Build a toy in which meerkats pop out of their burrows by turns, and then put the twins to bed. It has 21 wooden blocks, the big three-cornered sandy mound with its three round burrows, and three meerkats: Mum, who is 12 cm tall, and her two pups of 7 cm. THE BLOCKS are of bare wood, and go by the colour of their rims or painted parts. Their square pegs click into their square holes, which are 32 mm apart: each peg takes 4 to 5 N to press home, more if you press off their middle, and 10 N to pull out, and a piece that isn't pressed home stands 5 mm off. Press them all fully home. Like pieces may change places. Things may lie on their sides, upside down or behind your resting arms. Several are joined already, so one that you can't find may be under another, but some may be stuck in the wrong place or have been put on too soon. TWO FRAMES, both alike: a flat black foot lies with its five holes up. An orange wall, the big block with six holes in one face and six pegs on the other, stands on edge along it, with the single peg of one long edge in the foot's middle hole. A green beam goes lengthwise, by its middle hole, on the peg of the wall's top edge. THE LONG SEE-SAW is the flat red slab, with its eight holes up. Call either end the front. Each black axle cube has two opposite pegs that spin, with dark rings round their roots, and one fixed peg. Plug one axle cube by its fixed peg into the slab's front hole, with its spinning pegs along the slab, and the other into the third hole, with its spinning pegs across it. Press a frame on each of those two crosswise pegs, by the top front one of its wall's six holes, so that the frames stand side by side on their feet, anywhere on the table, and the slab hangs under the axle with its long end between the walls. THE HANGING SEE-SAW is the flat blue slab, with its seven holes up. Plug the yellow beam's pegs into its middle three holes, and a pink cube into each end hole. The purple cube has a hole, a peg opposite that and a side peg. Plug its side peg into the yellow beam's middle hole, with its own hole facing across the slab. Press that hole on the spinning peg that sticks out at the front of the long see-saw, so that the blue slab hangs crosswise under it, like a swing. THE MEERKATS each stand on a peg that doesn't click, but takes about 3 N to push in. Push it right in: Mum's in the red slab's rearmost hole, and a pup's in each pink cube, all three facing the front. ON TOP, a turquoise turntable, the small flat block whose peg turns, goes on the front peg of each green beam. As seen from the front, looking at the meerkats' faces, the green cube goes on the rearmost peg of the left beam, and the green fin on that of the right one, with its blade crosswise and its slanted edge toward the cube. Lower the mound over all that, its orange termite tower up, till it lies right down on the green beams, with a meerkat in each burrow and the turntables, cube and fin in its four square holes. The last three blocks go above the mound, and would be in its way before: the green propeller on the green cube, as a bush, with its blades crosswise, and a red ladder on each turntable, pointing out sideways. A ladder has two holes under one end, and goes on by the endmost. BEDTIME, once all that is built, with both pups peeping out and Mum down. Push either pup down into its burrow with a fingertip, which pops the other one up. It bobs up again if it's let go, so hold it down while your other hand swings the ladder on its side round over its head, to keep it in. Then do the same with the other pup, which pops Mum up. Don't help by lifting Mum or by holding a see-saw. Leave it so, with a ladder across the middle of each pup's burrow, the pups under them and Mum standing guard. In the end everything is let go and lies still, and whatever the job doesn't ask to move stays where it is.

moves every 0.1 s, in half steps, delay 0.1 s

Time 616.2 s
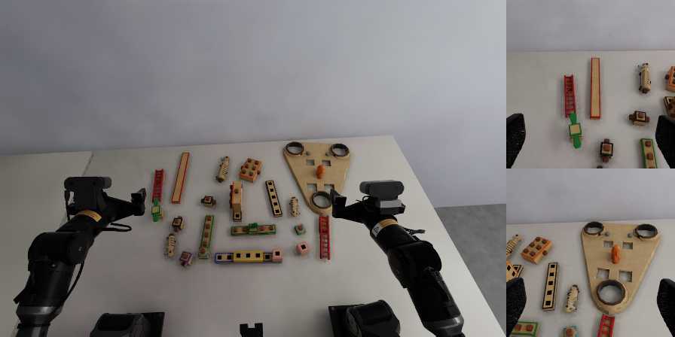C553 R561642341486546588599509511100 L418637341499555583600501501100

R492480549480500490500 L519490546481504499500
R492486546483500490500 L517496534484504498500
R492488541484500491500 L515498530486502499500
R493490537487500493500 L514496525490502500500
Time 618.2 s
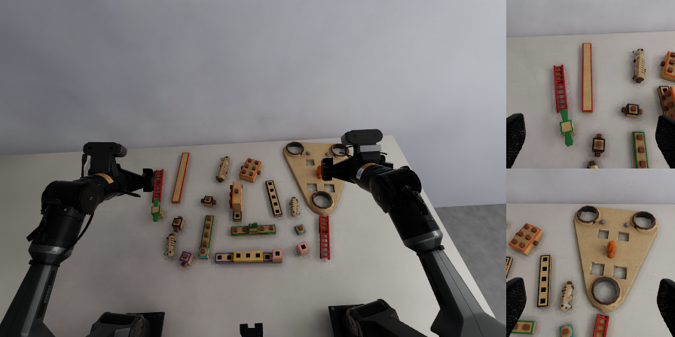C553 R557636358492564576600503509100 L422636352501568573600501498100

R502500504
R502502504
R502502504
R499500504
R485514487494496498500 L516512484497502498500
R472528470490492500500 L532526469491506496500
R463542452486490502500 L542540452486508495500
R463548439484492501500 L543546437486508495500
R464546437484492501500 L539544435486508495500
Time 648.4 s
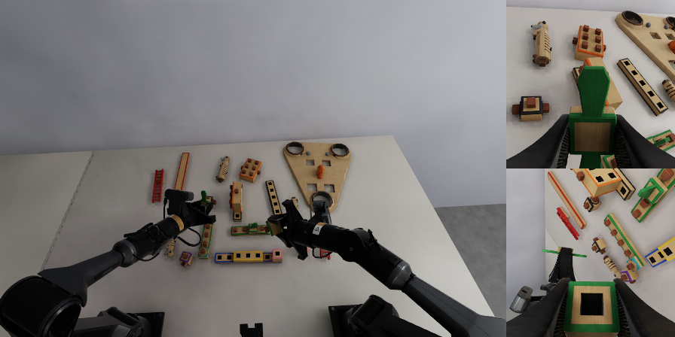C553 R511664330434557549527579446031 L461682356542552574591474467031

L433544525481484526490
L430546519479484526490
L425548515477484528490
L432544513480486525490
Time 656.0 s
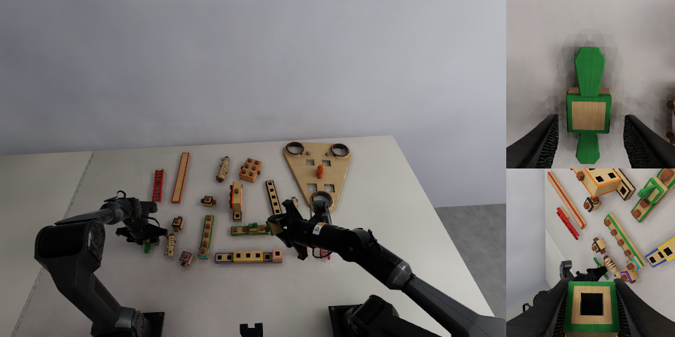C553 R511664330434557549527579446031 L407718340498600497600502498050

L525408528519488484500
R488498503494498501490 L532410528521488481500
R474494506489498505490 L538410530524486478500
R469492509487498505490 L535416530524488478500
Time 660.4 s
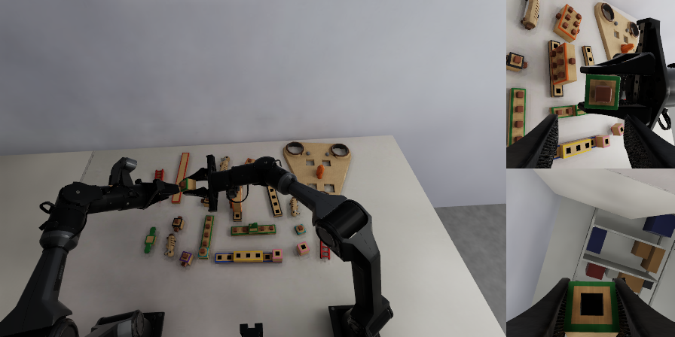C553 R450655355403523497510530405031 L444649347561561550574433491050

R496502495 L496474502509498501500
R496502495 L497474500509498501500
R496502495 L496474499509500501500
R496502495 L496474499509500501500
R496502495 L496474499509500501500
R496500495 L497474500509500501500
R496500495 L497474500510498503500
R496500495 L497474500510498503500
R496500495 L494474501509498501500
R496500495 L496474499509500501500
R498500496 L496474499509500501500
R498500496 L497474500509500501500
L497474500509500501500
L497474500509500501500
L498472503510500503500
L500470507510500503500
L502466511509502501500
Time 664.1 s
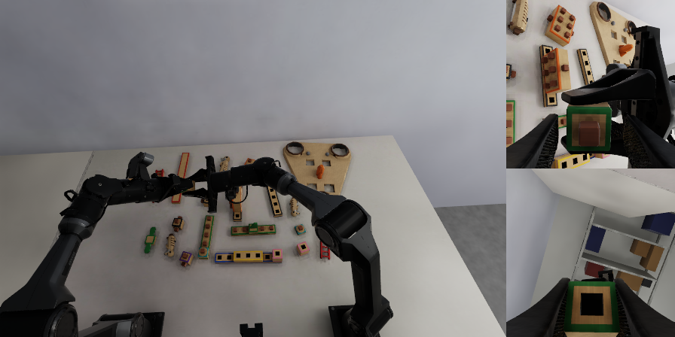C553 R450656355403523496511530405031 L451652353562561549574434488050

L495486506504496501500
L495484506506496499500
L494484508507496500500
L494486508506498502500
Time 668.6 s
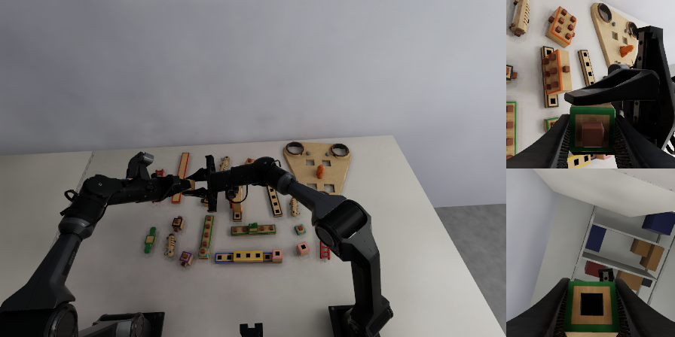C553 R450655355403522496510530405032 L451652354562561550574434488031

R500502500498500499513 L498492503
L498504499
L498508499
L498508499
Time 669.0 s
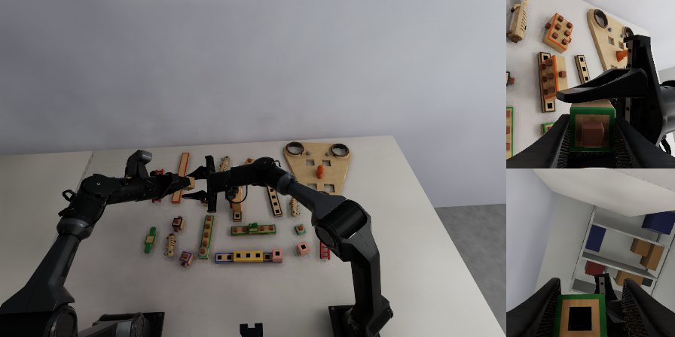C553 R449655355403522496511529405046 L451650354562559552574434487031

L498508499
L498508499
L498508499
L498508499
L498508499
L498508499
L498508499
R509498501 L498508499
R519496501 L498508499
R532494501 L498506499
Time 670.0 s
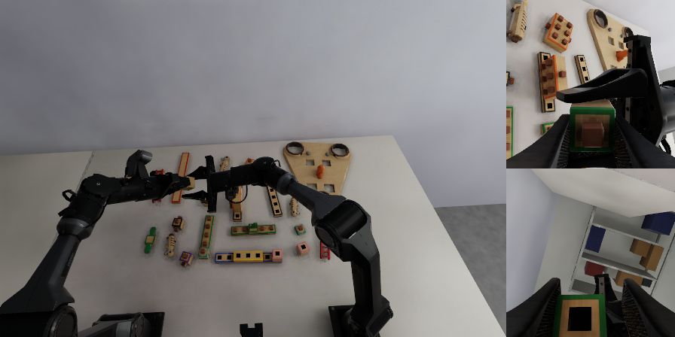C553 R450655354403523496511529405046 L451650354562559552574434487031

R542488500 L498506499
R547478499 L500506500
R550468499505498504500 L500506500
R553456501506500505500 L502526501493502507490
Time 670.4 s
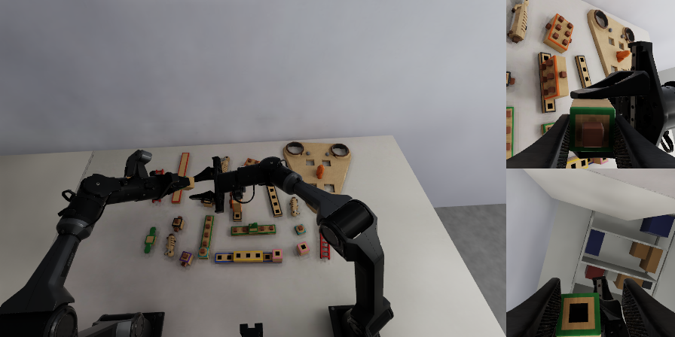C553 R455657355403525496511527404046 L451650354562559552574434487031

R558448505509502504500 L503546502485502511490
R563438508513504502500 L504566505477500518490
R569430510514506501500 L505580504474500523490
R567430509513508499500 L504580505475500521490
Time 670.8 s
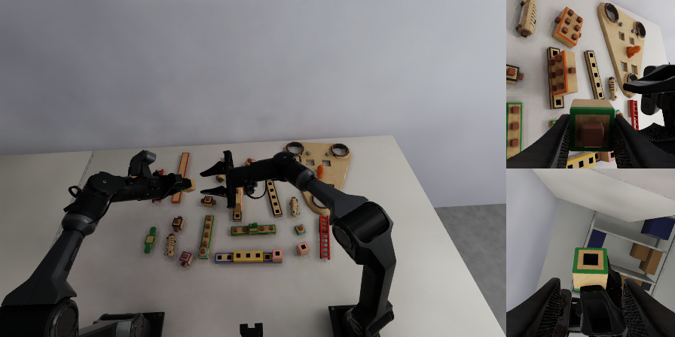C553 R464651357403526498510532406046 L451655355558565548577437491031

R569430507514510498500 L502580504475500524490
R571432507515510496500 L502582504477500525490
R570436506515510496500 L500580503479500526490
R572436503515512496500 L499584504479502529490
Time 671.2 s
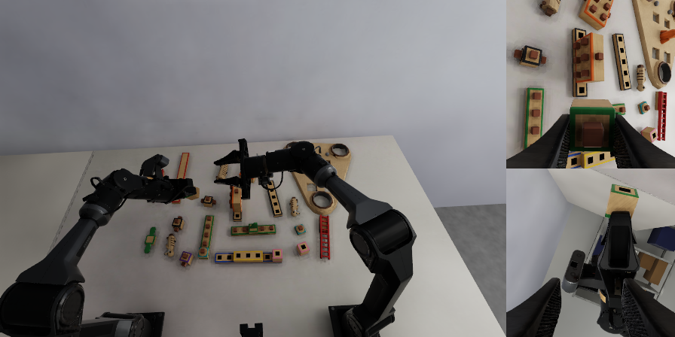C553 R475642359404529506506539408046 L452667357549577540585447499031

R573436501515514496500 L501586506479502532490
R564442499513512495500 L500578503483502530490
R558448498512512497500 L501582506485502534490
R555452495511512495500 L501588508486502537490
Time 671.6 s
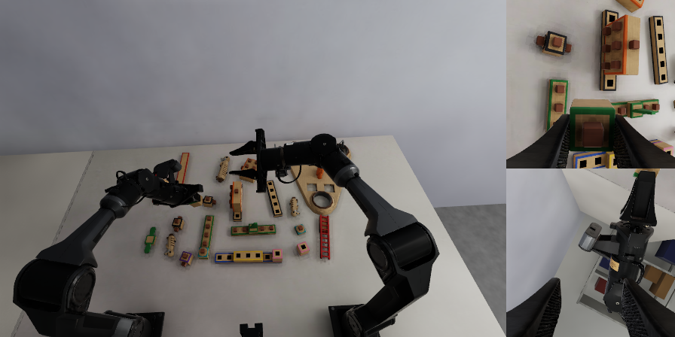C553 R485635360406531514502545410046 L452677358538586533591459502031

R541460495508508499500 L501572506489502532490
R523472495507504500500 L503574507491504533490
R509480494 L506574509494506535490
R506482495 L506564509496506529490
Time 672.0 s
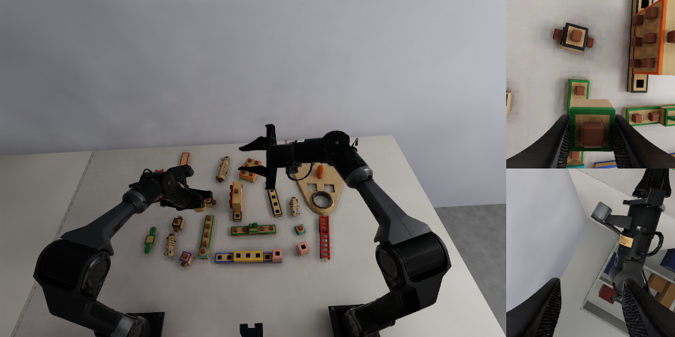C553 R492631360408534520499547412046 L453690360521594527597477503031

R505482494 L505560506499506526490
R505482494 L505552506500508524490
R504482495 L508550506501508523490
R505482496 L506544505500506520490
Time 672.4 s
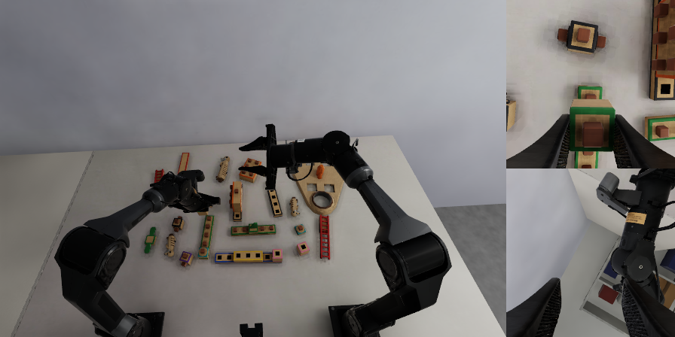C553 R492631360408534520499548412046 L454698361510596526600490499031

R504482495 L505536504501504516490
R505482496 L502530501500504510490
R505482496 L498528499500504507490
R504482495 L498528496498502506490
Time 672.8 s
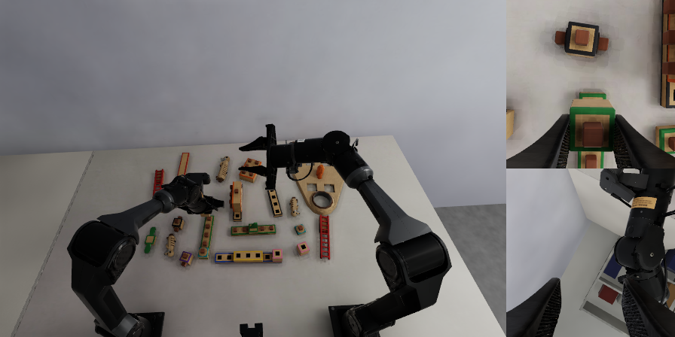C553 R492631360408534520499548412046 L455703363504596527600496497031

R504482495 L497530493498502506490
R505482496 L497534490497502508490
R505482496 L495532489495502506490
R504482495 L495526487495502506490
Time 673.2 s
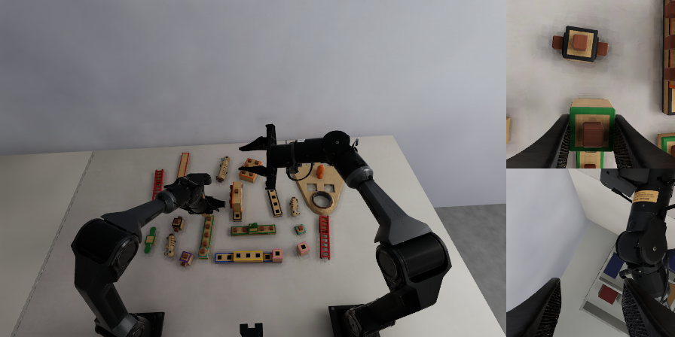C553 R492631360408534520499548412046 L456705364504596528600497497031

R504482495 L495520487496502505490
R504482495 L495518487496502505490
R504482495 L495516487495502506490
R505482496 L495516487495502506490
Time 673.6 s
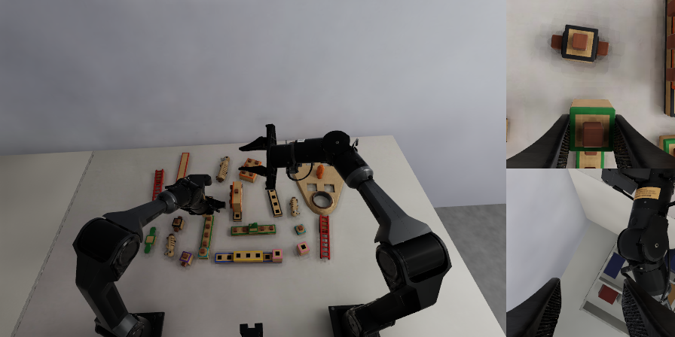C553 R492630360408534520499548412046 L456706364504596528600497497031

R505484496 L495516487495502506490
R502488497 L493516485495502506490
R501490498 L493516485495502506490
R501492498 L495516487495502506490
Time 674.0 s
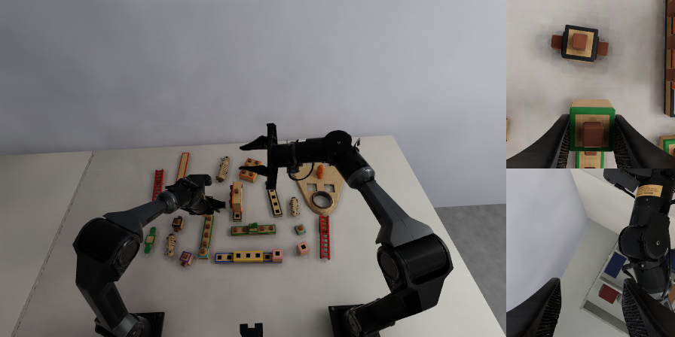C553 R492629360408533520498548413046 L456706364504596528600497497031

R501492498 L495516487495504506490
R501492498 L495516487495504506490
R501492498 L493516485495504506490
R501492498 L493516485494502505490
R501492498 L493516485494502505490
R501494498 L495516487495502506490
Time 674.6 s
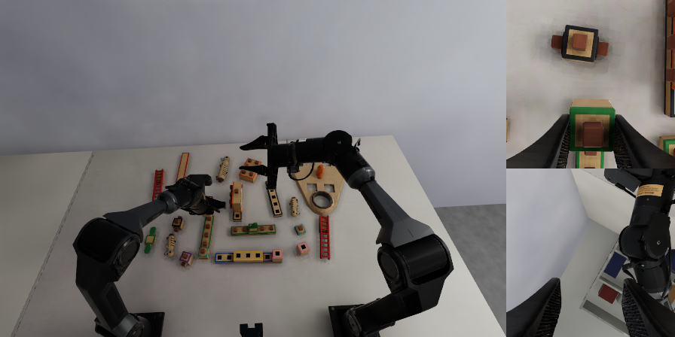C553 R492629359408533521498549413046 L456706364504596528600497497031

L492516487495502506490
L493516485494502505490
L495516487494504505490
L493516485495504506490
L495520487495502506490
L496522485495502506490
L499526484494502505490
L499526484495502506490
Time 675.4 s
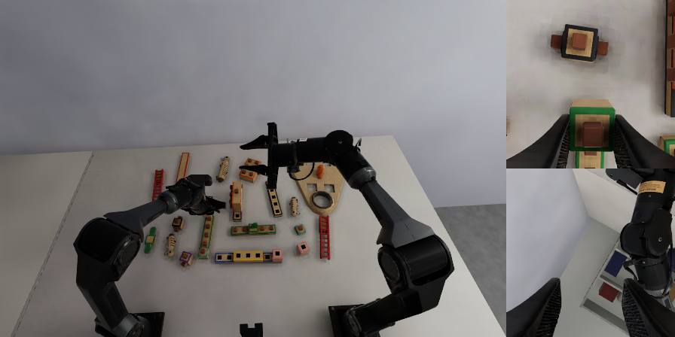C553 R492628359408532521498549413046 L456706364503596528600497497031

L498524486495502506490
L498520486496502505490
L495518487496504505490
L495518487496504505490
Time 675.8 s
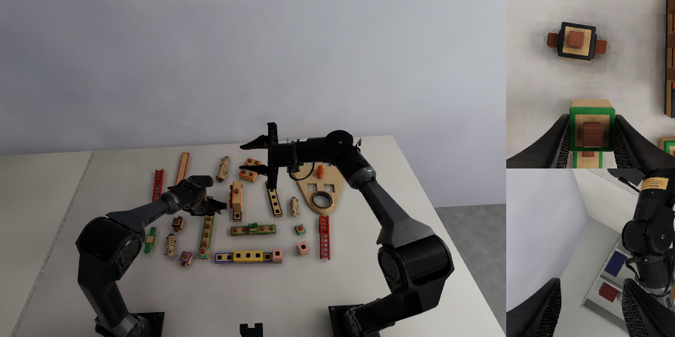C553 R492628359408532521498549413046 L457707364503596528600497497031

L493516485495504506490
L493516485495502506490
L495516487494502505490
L495516487494502505490
L493516485495504506490
L493514485495502506490
L495514487494502505490
L495514487495502506490
L495514487495504506490
L494514484494502505490
L494514481495502506490
L494514481495502506490
L493516483494502505490
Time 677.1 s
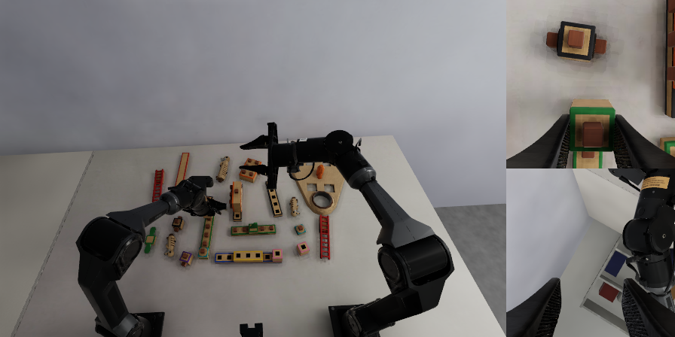C553 R492628359408532521498549413046 L457708363503596528600497497031

L493514485496502505490
L493514485496502505490
L493512485496502505490
L493512485496502505490
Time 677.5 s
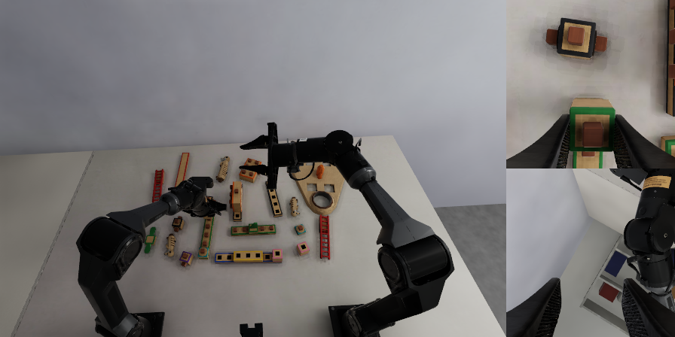C553 R492628359408532521498549413046 L457708363503596528600498497031

L495512487496502505490
L495510487496502505490
L494510488496502505490
L495510487496502505490
L495510487496502505490
L494510488496502505490
L494510488496502505490
L495510487496502505490
L495510487496502505490
L495512487496502505490
L495512487
L495512487
L495512487
L495512487
L495510489
L497506493
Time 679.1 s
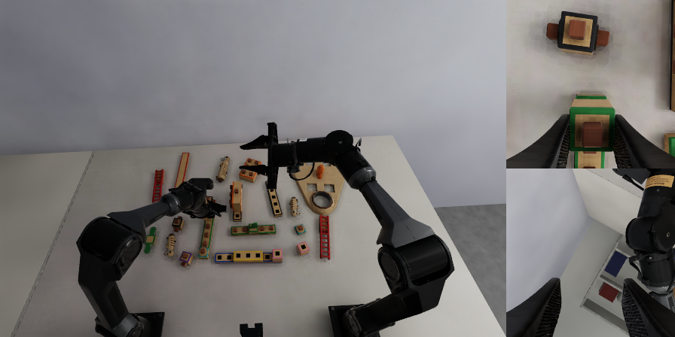C553 R492628359408532521498549413046 L456709362502596527600499497031

L498504496
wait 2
L500504500
L500508500502500501490
L502510501
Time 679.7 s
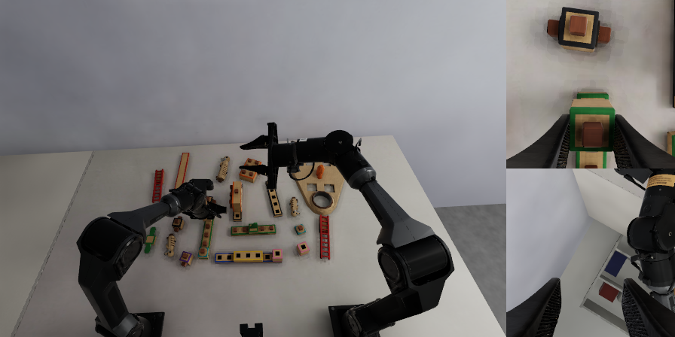C553 R492628359408532521498549413046 L456709361502596527600499497031

L502512501
L503512502
L503512502
L502508501
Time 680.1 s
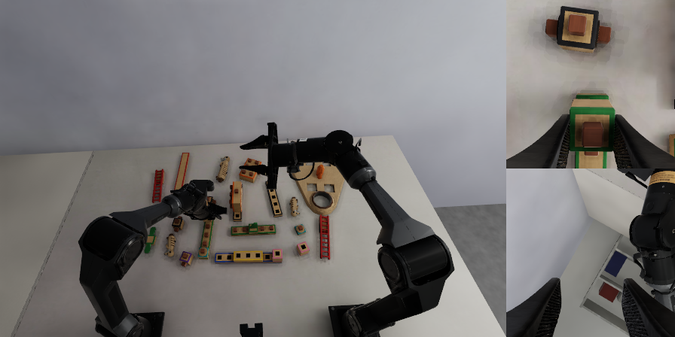C553 R492628359408532521498549413046 L456711361501596528600500497031

L500508500
L500504500
L500504500
L500504500
L500504500
L500504500
hold
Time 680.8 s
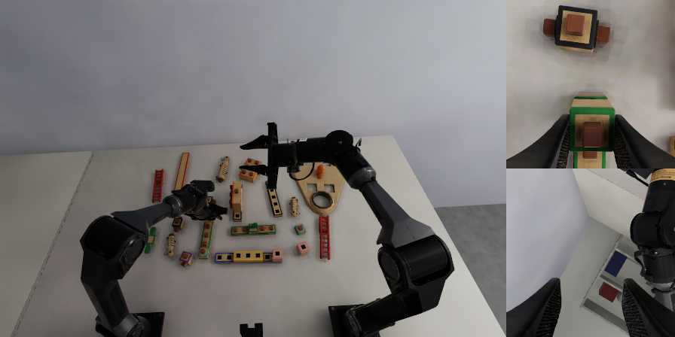C553 R492628359408532521498549413046 L457712362501596528600500497031

hold
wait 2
L495512494489500502490
L492522487476498502490
L489530477474498506490
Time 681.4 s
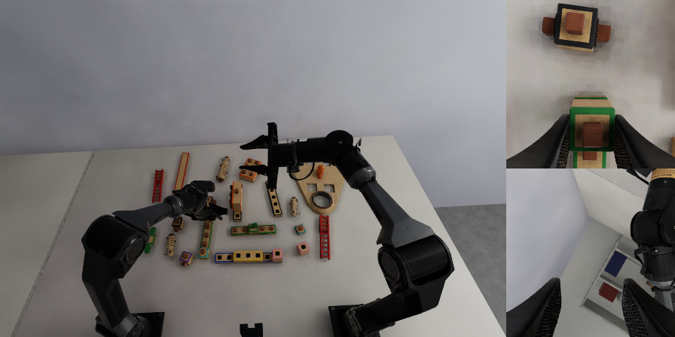C553 R492628359408532521498549413046 L457712362501597526600500496031

L486540468474498506490
L484542464478498506490
L484540461480496508490
L484540464481496506490
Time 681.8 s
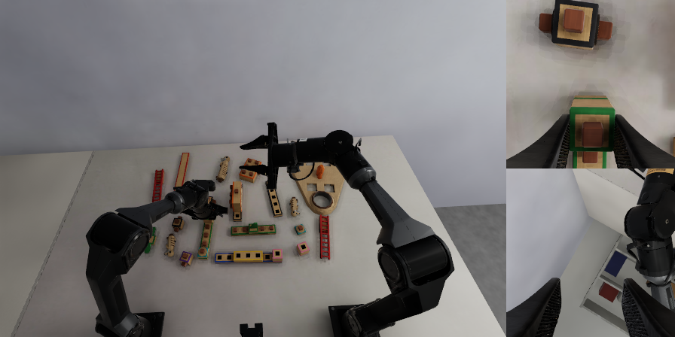C553 R492628359408532521498549413046 L457713362501598522600500496031

L484538464481496506490
L492518484490498503490
L500498503500500500490
hold
L498504499
L498504496
L498504496
L498504496
L498504496
L498504496
L498504496
L497504498
L497504498
L498504499
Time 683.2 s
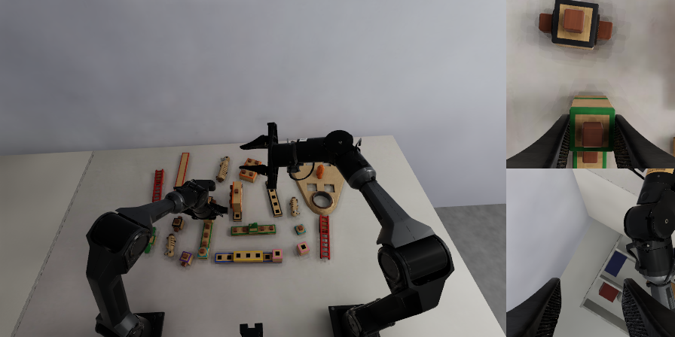C553 R492628359408532521498549413046 L457713362500598521600500496031

L500504497
L500504497
L498504499
L498504499498500499520
L500504497498500499520
L500504497498500499516
hold
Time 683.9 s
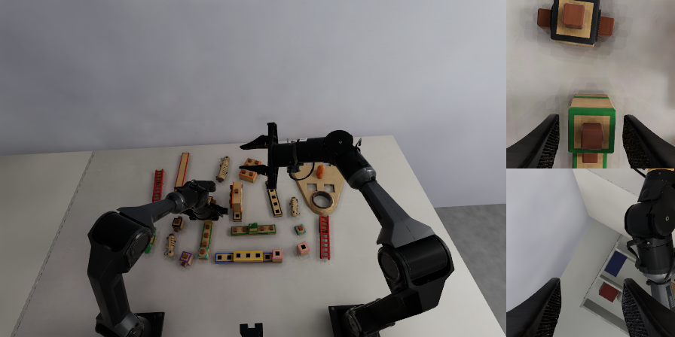C553 R492628359408532521498549413046 L456715361500598520600501497049

L500494500
L500494500
L500494500
L500494500
L500494500
L500496500
L500496500
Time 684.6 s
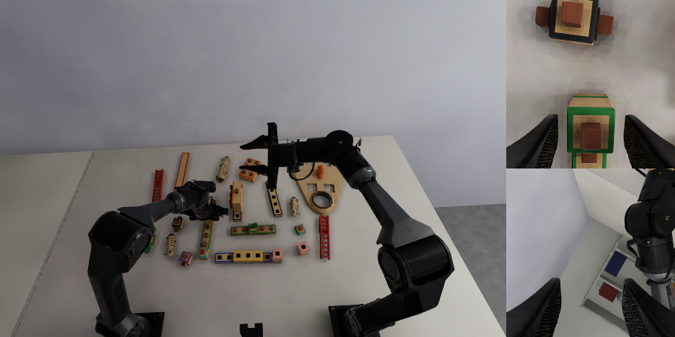C553 R492628359408532521498549413046 L457715361500598520600500496050

L497496500
L497496500
L499496502
L500496500
L500496500
L500496500
L500496500
L500496500
L500496500
R497512498506496495500 L500482500
R494522498513492489500 L501468498503500500500
R491540496521486481500 L501452496
R489554495526482474500 L500440493
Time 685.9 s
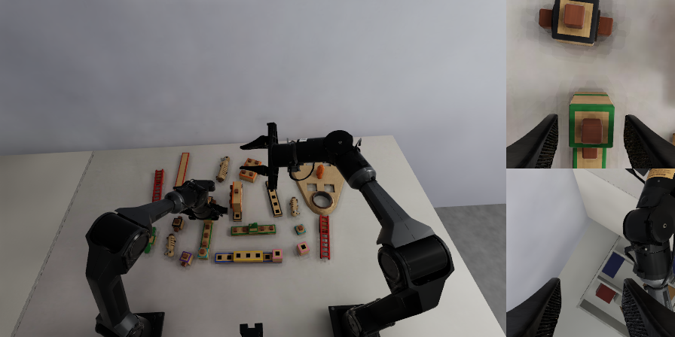C553 R492629359408534520501553415046 L456712361501598520600500497050

R487562493528480471500 L490426497504496498500
R487564493527478473500 L480416503508494496500
R491552496522482476500 L481426506508494496500
R492550497520482480500 L471430509508490496500
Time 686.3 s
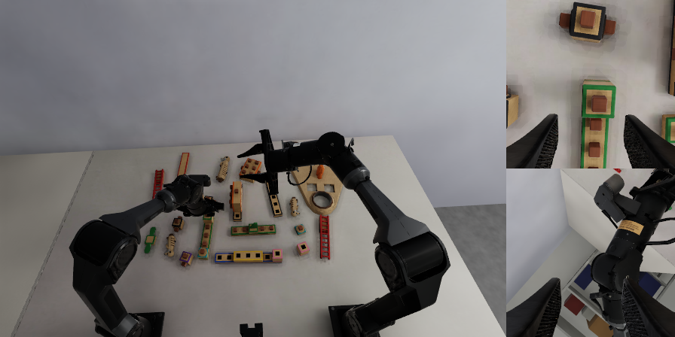C553 R491637358411543517516564425046 L454702359501598521600500499050

R492550497520482480500 L463428510511488495500
R491548496522480479500 L457426511511486495500
R492550494522480479500 L454422509512486494500
R494550495522478479500 L451422507513486495500
